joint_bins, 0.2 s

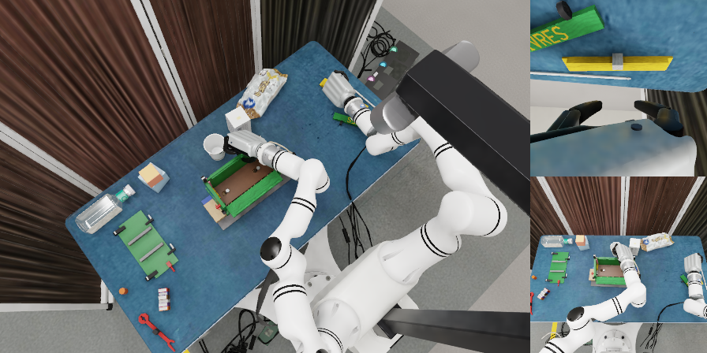R joints 53 -84 -7 -71 -22 63 -70, 516 -451 104, 14 -63 -77, 98 20 1, 39, tips -9 70 130, -9 130 136, -15 88 81, -33 87 76, -52 92 73. L joints -101 -129 -87 -42 -165 -77 -48, 516 -9 160, 3 33 -94, 100 -4 2, 13, tips -7 80 135, -5 118 142, 6 89 89, 23 90 84, 42 97 82. Camera 139 207 1201, 26 -21 -94, -64 -77 0

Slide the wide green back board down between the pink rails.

128 128 128 128 128 128 128 90 128 128 128 128 128 128 128 128 128 128 128 128 128 128 128 128 128 131 131 126 130 125 0 128 128 128 128 128 128 128 128 128 128 128 128 128 128 128
